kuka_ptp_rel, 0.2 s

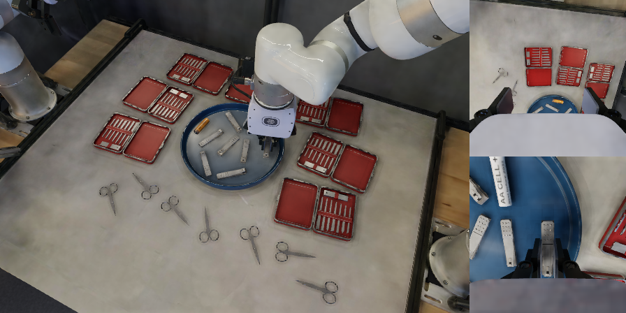R joints -12 14 0 50 -3 35 67, 99 -91 50, 0 1 -100, 25 -97 -1, 13. L joints 0 -37 -1 51 4 91 -2, 19 273 337, 8 9 -99, 99 7 8, 89. Camera -358 -215 703, 50 23 -83, 40 -91 -1

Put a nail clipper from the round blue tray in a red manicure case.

R: PTP_REL {A1 -2.70, A2 -2.78, A3 -1.57, A4 -1.84, A5 0.72, A6 1.07, A7 -2.87}
R: GRIP(0.0)
